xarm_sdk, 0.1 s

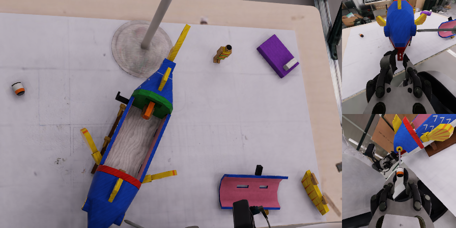R 106 -18 116, 30 94 -19, 65 -34 -68, 18. L 126 139 72, 88 -42 -22, -44 -90 -3, 14. Camera 147 199 852, 26 -28 -92, -8 -96 27
right.set_servo_cartesian([105.7, -18.2, 115.7, -105.4, -45.1, -6.6])
right.set_gripper_position(130)
left.set_servo_cartesian([125.6, 139.5, 72.2, -172.2, -77.4, -33.5])
left.set_gripper_position(96)

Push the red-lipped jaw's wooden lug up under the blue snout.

right.set_servo_cartesian([110.5, -8.4, 117.0, -105.0, -45.2, -7.0])
right.set_gripper_position(0)
left.set_servo_cartesian([125.7, 139.3, 71.9, -172.1, -77.4, -33.6])
left.set_gripper_position(0)
